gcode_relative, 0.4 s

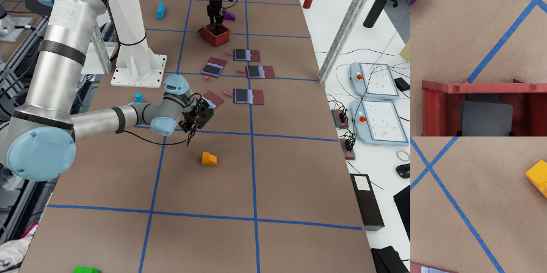R 351 -439 112, 22 27 -94, -60 -72 -34, 87. L 394 337 91, 0 0 -100, 61 -79 0, 54. Camera 407 -1153 1001, -2 59 -81, 100 6 1

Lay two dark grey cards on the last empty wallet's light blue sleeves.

T1 G91 G1 X0.0 Y0.0 Z0.0 A0.0 B0.0 C0.0 S87.6
T2 G91 G1 X0.3 Y0.8 Z66.0 A0.0 B0.0 C0.0 S14.0
